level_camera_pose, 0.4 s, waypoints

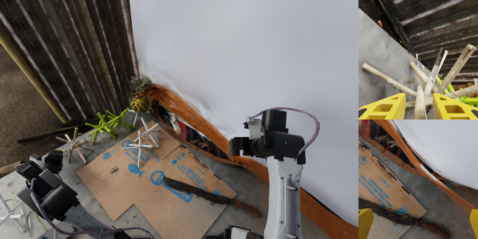R 272 568 344, 1 87 49, 100 -2 1, 94. L -585 808 435, -14 33 93, 29 -89 36, 25. Camera 887, 2 77 64, 100 -3 0
R568642336501587549600498501094 L354702359486533593529411536025

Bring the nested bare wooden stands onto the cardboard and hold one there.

L354702359486533593529411535000
